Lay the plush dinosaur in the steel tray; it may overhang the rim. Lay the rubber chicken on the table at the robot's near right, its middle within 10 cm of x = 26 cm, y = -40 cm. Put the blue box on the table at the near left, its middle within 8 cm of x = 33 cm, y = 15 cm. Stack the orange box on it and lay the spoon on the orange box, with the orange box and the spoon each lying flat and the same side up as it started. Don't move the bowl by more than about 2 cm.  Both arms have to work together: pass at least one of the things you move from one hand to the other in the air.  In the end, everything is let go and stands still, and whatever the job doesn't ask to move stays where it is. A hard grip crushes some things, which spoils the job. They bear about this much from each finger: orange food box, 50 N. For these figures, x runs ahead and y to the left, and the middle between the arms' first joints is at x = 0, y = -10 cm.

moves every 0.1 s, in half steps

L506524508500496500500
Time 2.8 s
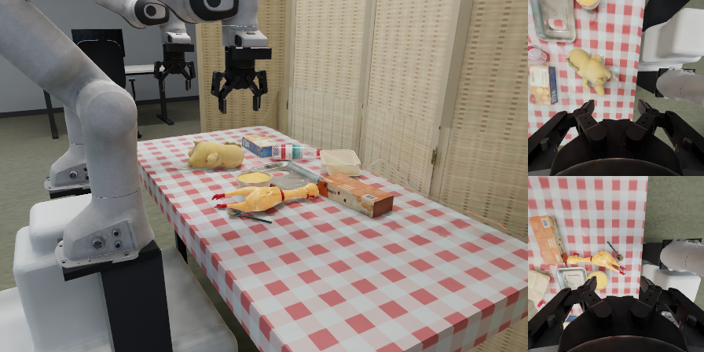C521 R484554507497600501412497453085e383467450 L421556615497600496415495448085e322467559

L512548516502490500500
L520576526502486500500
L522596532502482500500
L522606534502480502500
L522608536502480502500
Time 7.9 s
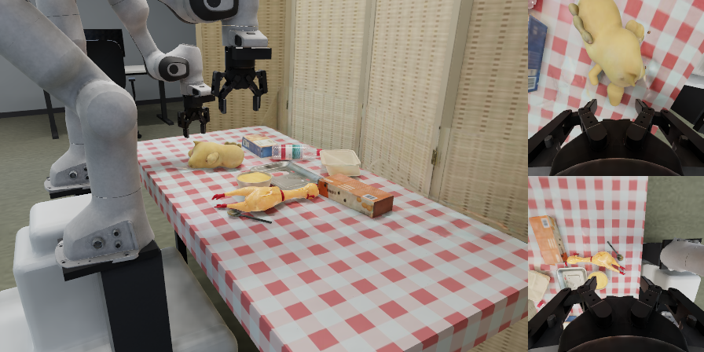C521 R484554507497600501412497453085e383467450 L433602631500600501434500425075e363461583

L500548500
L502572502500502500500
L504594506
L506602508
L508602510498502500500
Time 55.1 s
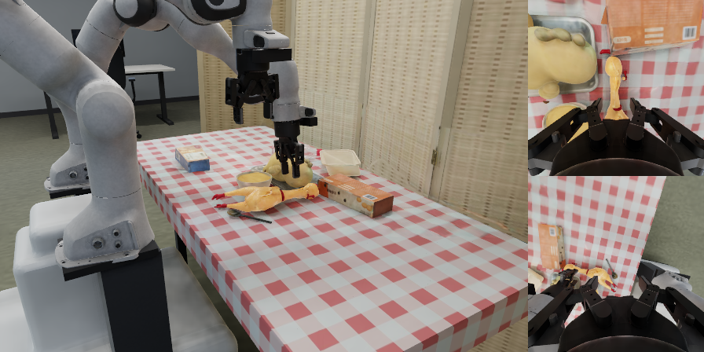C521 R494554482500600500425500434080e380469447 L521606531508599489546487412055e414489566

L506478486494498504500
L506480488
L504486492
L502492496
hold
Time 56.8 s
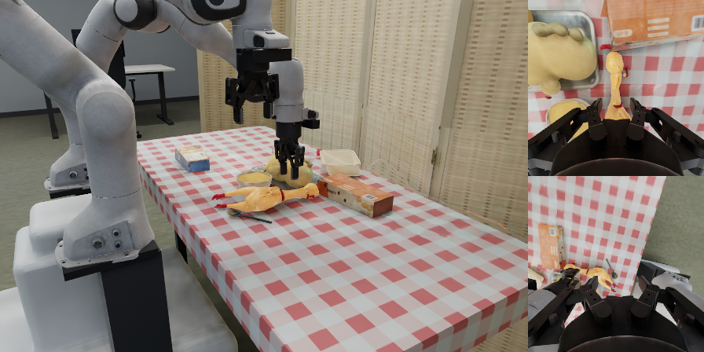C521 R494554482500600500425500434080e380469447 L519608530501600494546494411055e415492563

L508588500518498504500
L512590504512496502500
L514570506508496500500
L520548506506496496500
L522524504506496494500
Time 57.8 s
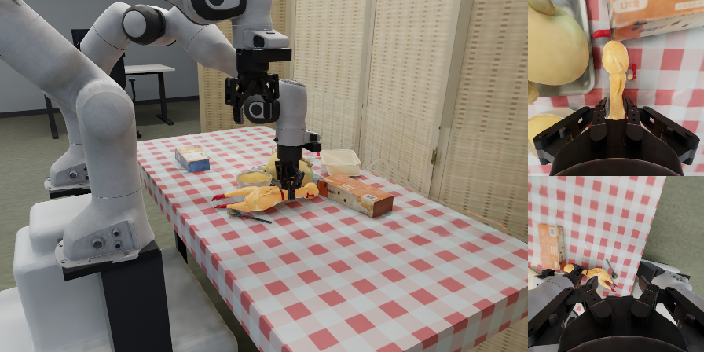C521 R494554482500600500425500434080e380469447 L519622530497600499546500411028e421501560

L510500500504496496467
L508502502502498496477
L496488496502498498481
L484476490500500498481
L472448486500510498481
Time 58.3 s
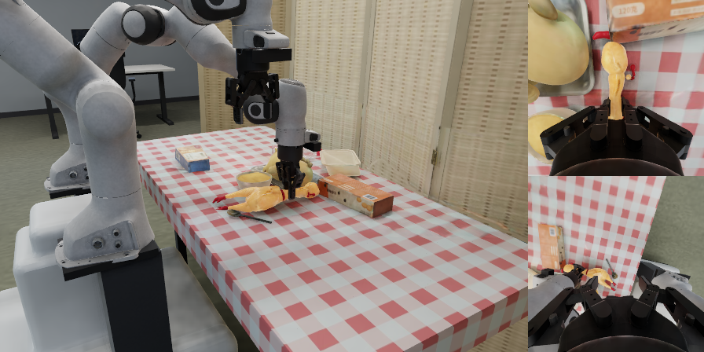C521 R494554482500600500425500434080e380469447 L520622529499600500547501412019e420500559

L462420486498518498490
L458416492498522500490
L442420494498534502490
L428434498498546502490
L416448496498554504490
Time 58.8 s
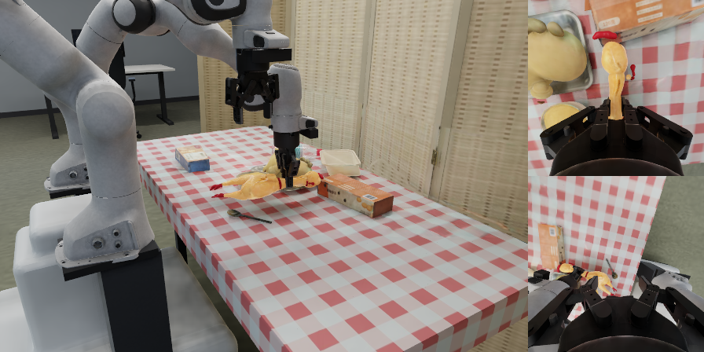C521 R494554482500600500425500434080e380469447 L517611525503600500533500406019e415492560

L412454496496558504490
L414456496496558502490
L416454498496560500490
L416454500496560498490
L414452498496560498490
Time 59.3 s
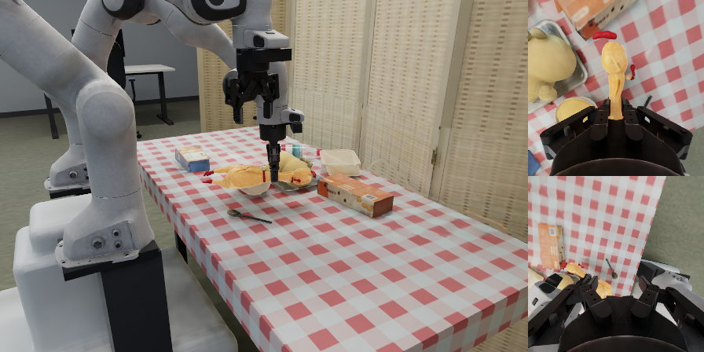C521 R494554482500600500425500434080e380469447 L507605522503600498500498400019e408484562

L414452500496560498490
L414452500498560498490
L416454500498562496490
L416454500500562496490
R504516512510500508500 L416456502500560496490
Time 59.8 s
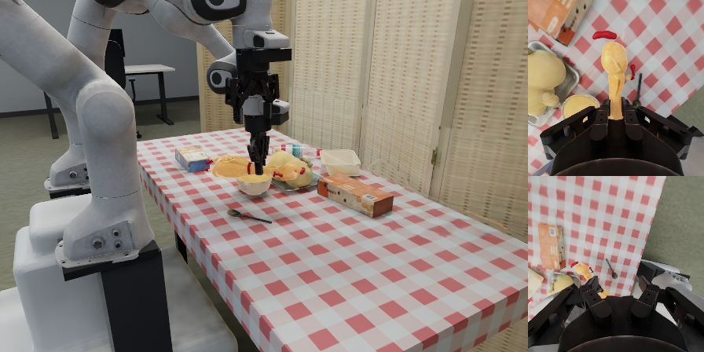C521 R494554482500600500424500434080e381469447 L497598519505600496466498406019e400477565

R506532524520500516500 L416456502500560496490
R512548532528498526500 L418456502500560496490
R520558538534496530500 L418458502500560496490
R528562540536494532500 L418458502500558496490
R532564540536494530500 L420460502498556496490
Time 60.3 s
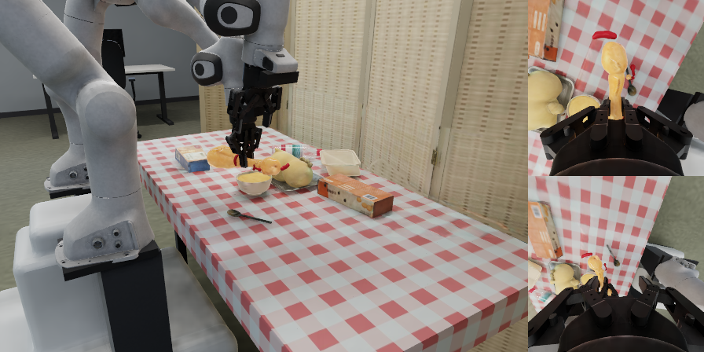C521 R492562488483597519423500436080e391465448 L487592516507600495435500424019e392471566

R532548528524494520500 L434470506498540498490
R532544524522494518500 L450480510498526500490
R530540524520494514500 L462490514498514500490
R528536524522494514500 L470496512498508502490
R524530514516494510500 L472498510496506502490
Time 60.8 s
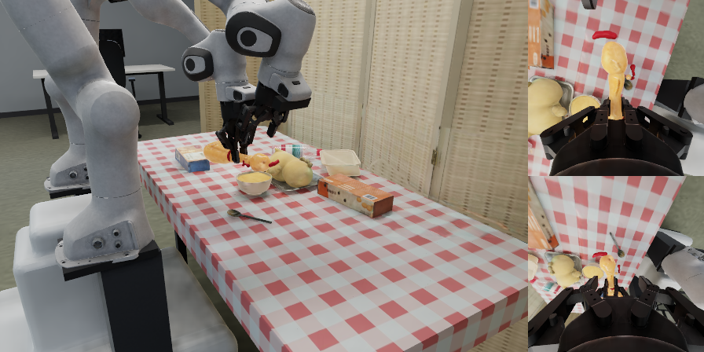C521 R495569494471590533423499436080e406461451 L483589516508600494427502432019e386468566

R520528510514494510500 L474498508496506502490
R518524508512494508500 L478496508498506502490
R514522508512496508500 L484494506
R514522506512496508500 L490494502
R512522506512494508500 L496496500
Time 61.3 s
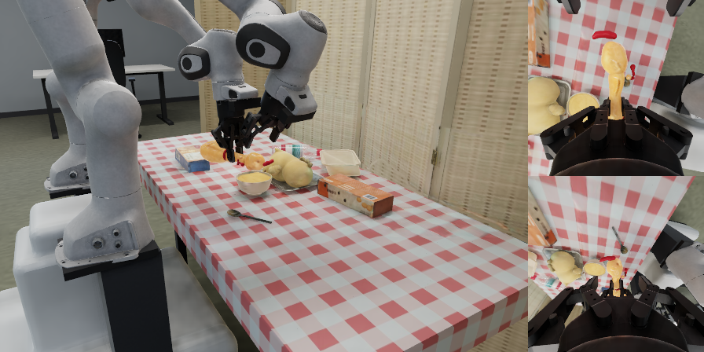C521 R496572497466585540423499436080e413461454 L480588517507600493425500434019e384467567

R514522506512494508500
R514518502508494506500
R512514498504494502500 L502504500
R510510496 L502504500
R508508496 L502504498
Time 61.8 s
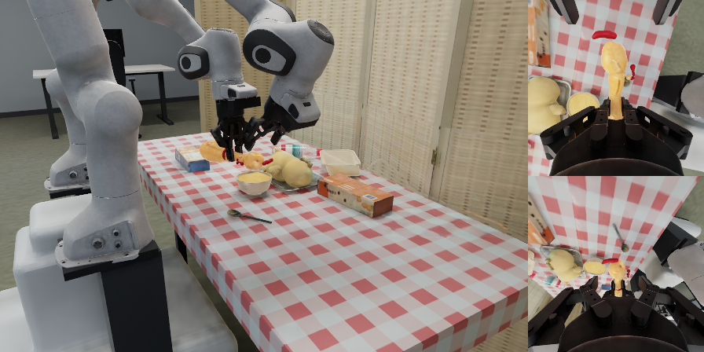C521 R497574498463583542424499435080e418460457 L480588517507600493425501434019e383467567

R508506494 L502504498
R506506494 L502502498
R506506494 L502502498
R504504496 L502502498
L502502498
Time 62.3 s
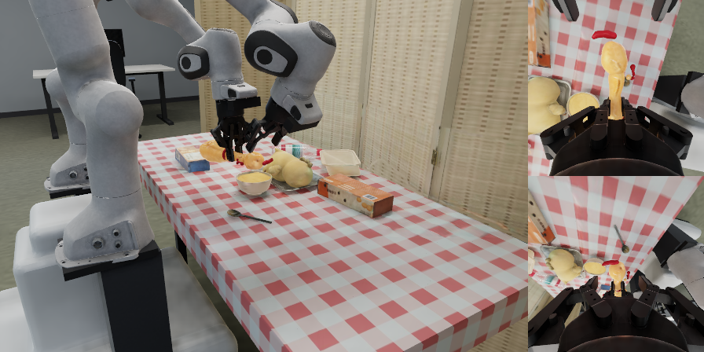C521 R498575497463583542425500434080e419460457 L480588517507600493425501434019e383467567

L502502498
L502502498
hold
hold
L504500498
L504498498
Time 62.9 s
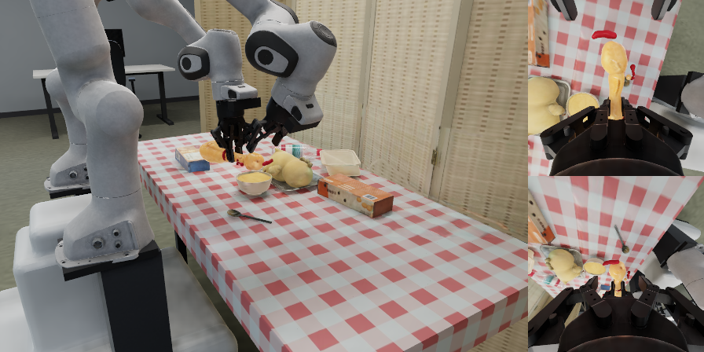C521 R498575497463583542425500433080e419460457 L480588517507600493425500434019e384467567

hold
hold
hold
hold
hold
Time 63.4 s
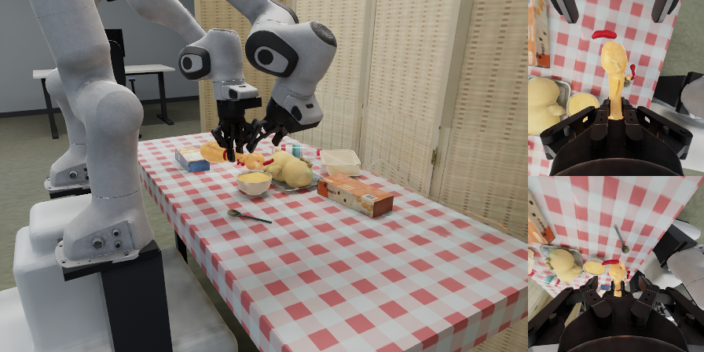C521 R498575497463583542425500433080e420460458 L480588517506600493425500434019e384467567

R496516508500498500500
R494530514500494500500
R488544520500492500500
R486552522500494500500
R486554520
R490544514
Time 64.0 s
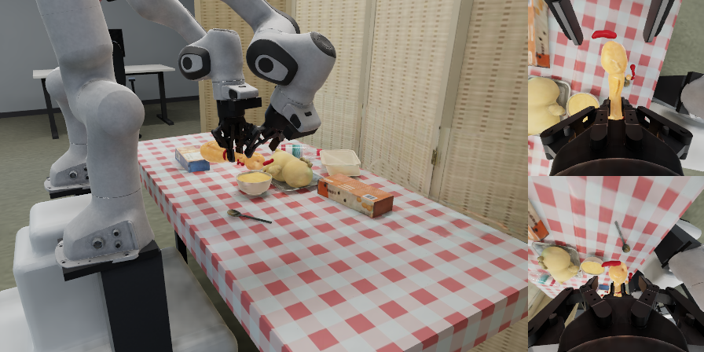C521 R496580500460581542427499431080e423460460 L480588517506600493425500434019e384467567

R490538510
R492532510
R492530510
R490530512
R490532512
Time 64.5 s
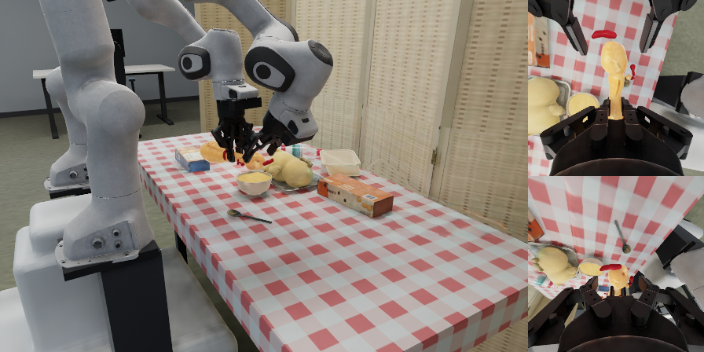C521 R495583502459581542427499431080e424461461 L480588517506600493425500434019e384467567

R490530510
R494526508
R496522506
R498518504
R498516504
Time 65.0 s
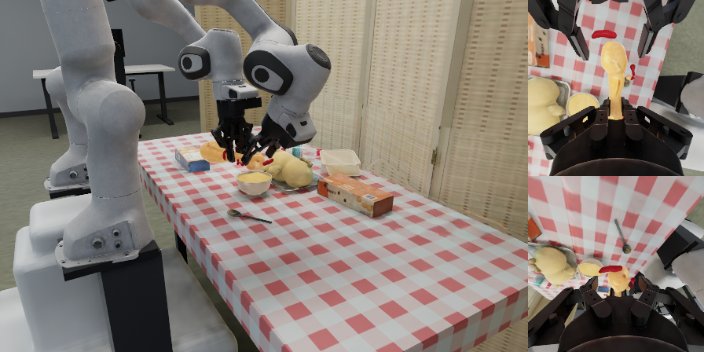C521 R494585502459581542427499431080e425461462 L480588517506600493425500434019e384467567

R496516504498498496460
R496514504498498496460
R496514504498498496460
R496510502498500498460
R498504502500500498460
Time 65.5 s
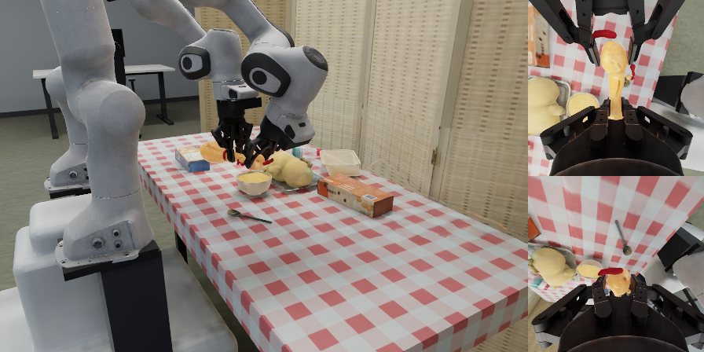C521 R494587503460582541428500431045e425461462 L480588517506600493425500434019e384467567

R500500500500500500460
R502498500500500500460
R500498498500500500466
R500498498500500500466
R500498498500500500466
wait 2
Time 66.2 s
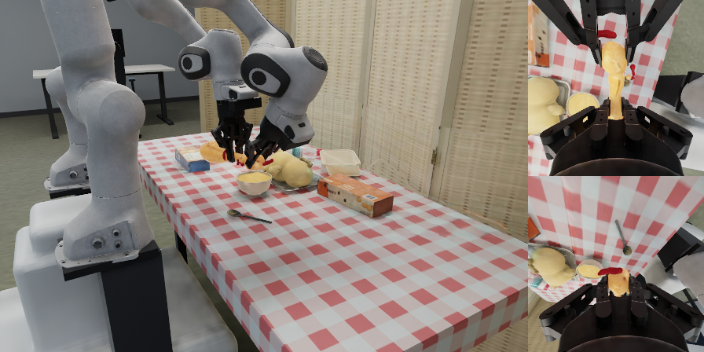C521 R494587503460582541428500431035e425461462 L480589517506600493425500434019e384467567

L500500500500500500540
L500500502500500500540
L500500502500500500540
L498500502500500500534
L498472504500500500525
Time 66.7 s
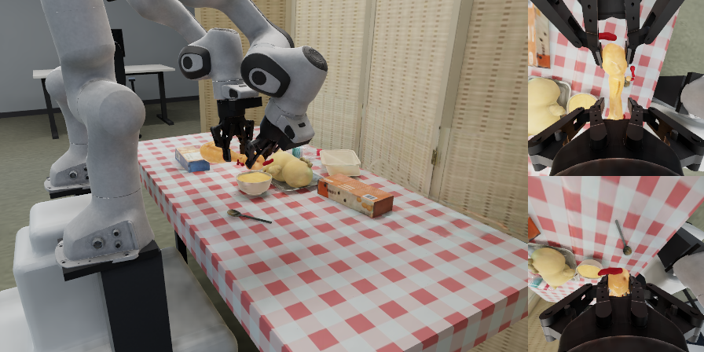C521 R494587503461582541428500431035e425461462 L480588517506600493425500434051e384467567

L500444506500500500516
L500428508500500500506
L520436520
L538456532
R512512482500492502490 L556490542498504504500
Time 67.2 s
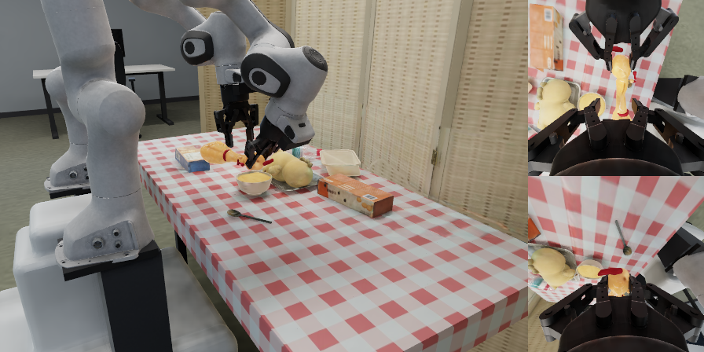C521 R494587503461582541428500431035e426461463 L485577519509599494426503433062e381466567

R524524462500486504490 L570516550498504506500
R536538444502478506490 L578534548498506506474
R546548430500474510490 L584544544498506506474
R552554424500472512490 L588548542500508506477
R554556424500470514490 L590546542500508506487
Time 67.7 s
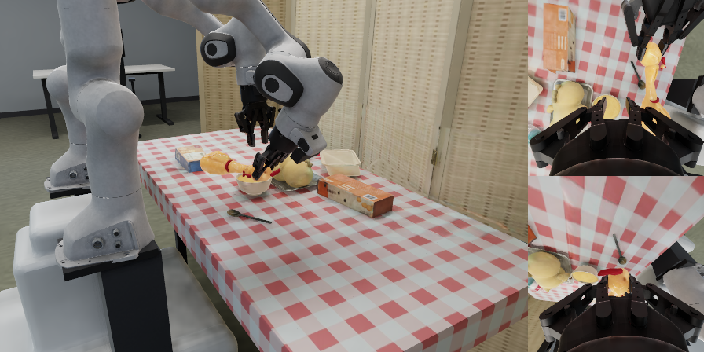C521 R499592493456581538436501423035e435463468 L498581528508600494425502434038e391470570

R554558428500468516490 L590542542500508504500
R556558430502468516490 L592540542500508504500
R556558430502470516490 L590538542500508504500
R556556430504470516490 L590538542500508504500
R556556430506470518490 L592538542500506504500
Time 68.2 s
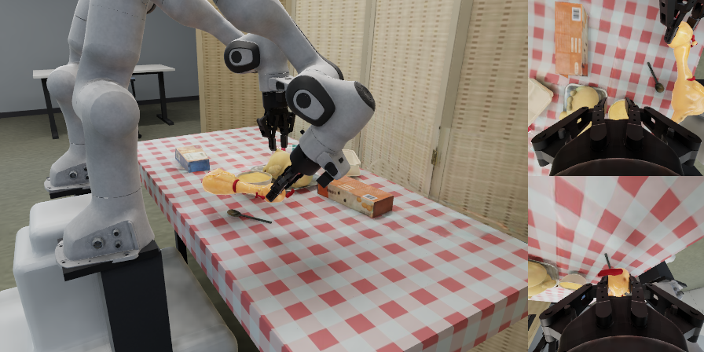C521 R507601480446578531450500413035e454471477 L513586536507600494423502436036e403478571

R554556432506470518490 L592540542500506504500
R552560432506470518490 L592540542498508504500
R550564434504470518490 L594540542498508504500
R540574446504474516490 L594540544498508502500
R534582460502480514490 L596540544500508502500
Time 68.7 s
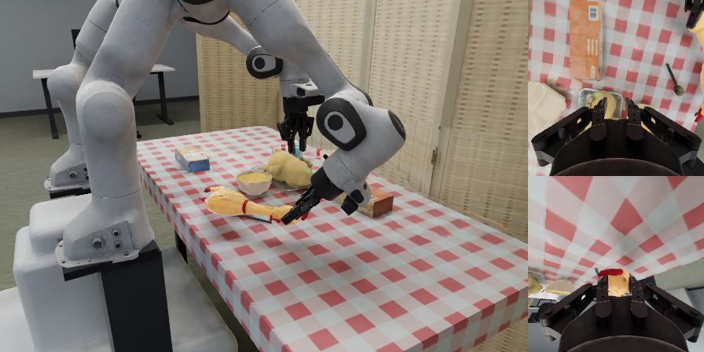C521 R514612469437573526462501407035e469484480 L527591543506600495422501437036e414489573

R522572476502486512490 L596540544500506502500
R512556488500490510490 L594540544498506502500
R510532496500492508490 L572532532498506502500
R510520500502494506490 L568530528498506502500
R510514502502496504490 L562528526498506502500
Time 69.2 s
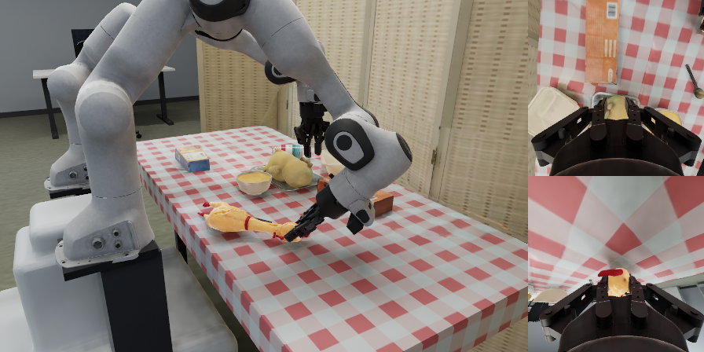C521 R516620466434571523466500406035e476491481 L540596550505600495421501438036e422501574

R508512500 L560524526498506502500
R506512500 L550522522
R504510500 L540528518
R504510502 L530532512
R506508502 L522532510
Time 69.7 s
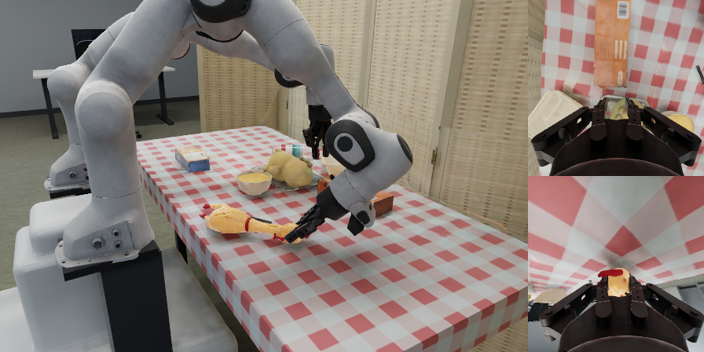C521 R516621466434571524466500406035e477492481 L546599553505600494421500439036e427510574

R506508502 L518530508
R504508502 L516528508
R504506502 L516526508
R502504500 L514526510
R500500500500500502540 L512520510
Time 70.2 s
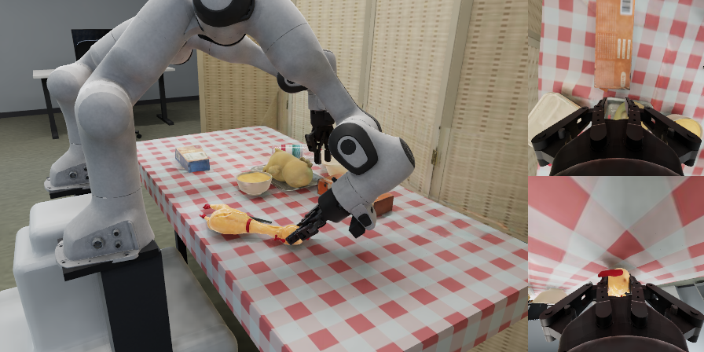C521 R516622467432570523468500405035e478494481 L548603553505600494421500439036e428514574

R498498500500500500540 L510514508
R498498500500500500540 L508510508
R498496502500500500532 L506508508
R498496502500500500523 L506506508
R498498502500500500515 L504508508
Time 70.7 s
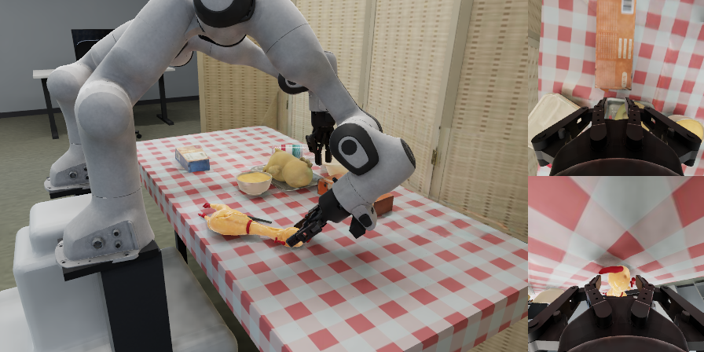C521 R517622466432570523468500405071e478494481 L548604553505600494420500439036e429516574

R498498500500500500507 L504508506
L504506504
L502504502
hold
hold
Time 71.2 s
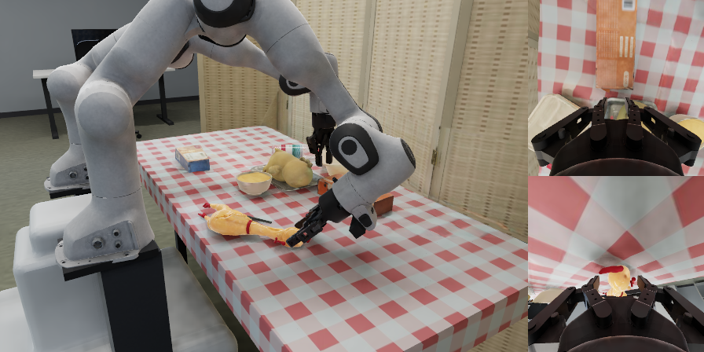C521 R516622467432570523468500405075e478494481 L549605554504600494420500440036e429517574

hold
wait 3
R518476494
R536454488
R548418488498502498500
R550388488494502496500
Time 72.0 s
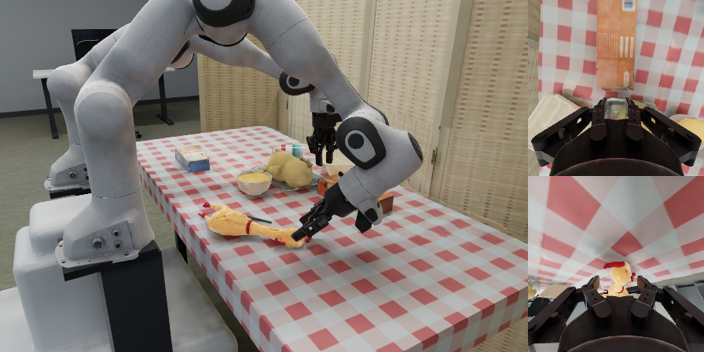C521 R520616466432569524468501405075e478494480 L549605554504600494420500440036e429517574

R562404504486508490500
R570430522480514484500
R578462536476518482461
R580486542472518482461
R586504548472520480465
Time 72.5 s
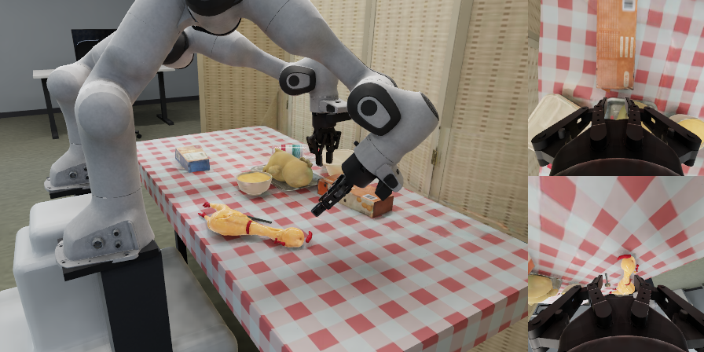C521 R533604470441578522461497408057e474489480 L549605554504600494420500440036e429517574

R592510552472522478474
R596510552474524476483
R598510550476526476492
R600510548478526476500
R600512548478528476500
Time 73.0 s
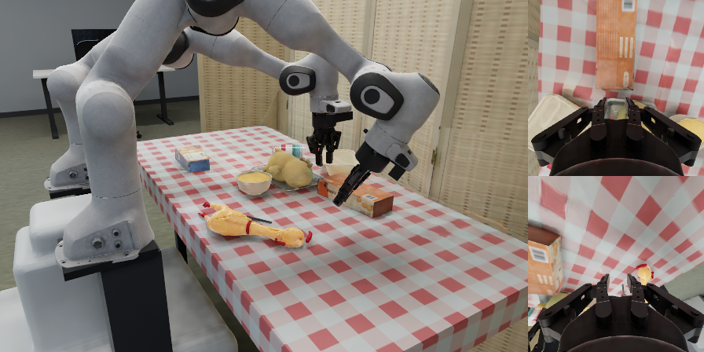C521 R549603479455588518449491414036e474489484 L549605554504600494420500440036e429517574

R602512548478528476500
R602514548478528476500
R604514550480528476500
R604514550482528474500
R604514550482530474500
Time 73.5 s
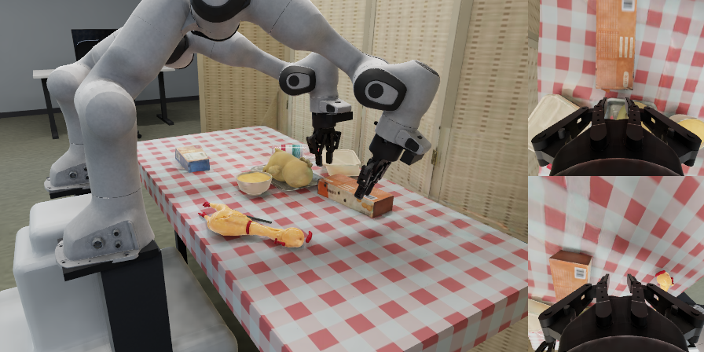C521 R565603488471595513436491423036e475492488 L549605554504600494420500440036e429517574

R604512550484530474500
R578512536488522482500
R574512534490520482500
R570512530490520482500
R570512528490522482500
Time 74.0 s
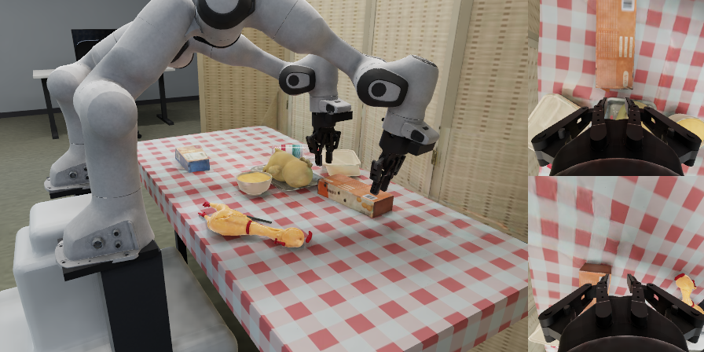C521 R577603494483598510428494431036e476496491 L549605554504600494420500440036e429517574

R556510526492518486500
R550510524494516488500
R546510520494514488500
R546510518494514488500
R542510518494512488500
